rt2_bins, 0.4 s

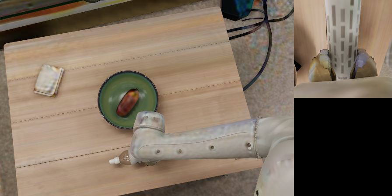R 394 -69 48, 1 0 -100, -100 0 -1, 51. Camera 243 -26 1250, 26 -7 -96, -24 -97 0

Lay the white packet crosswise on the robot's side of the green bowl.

0 127 137 119 129 129 120 232
